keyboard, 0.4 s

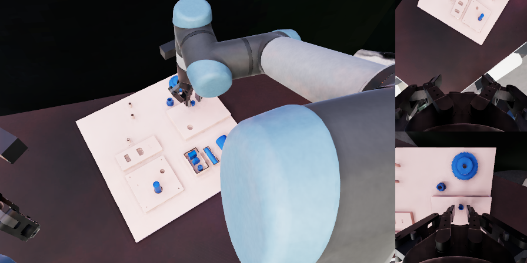R -11 698 488, -1 100 0, 85 1 53, 27. L -280 464 112, 0 100 -3, 87 -2 -49, 85. Camera 753, 0 88 48, 100 0 0

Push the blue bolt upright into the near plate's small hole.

R> f4 w1 x1
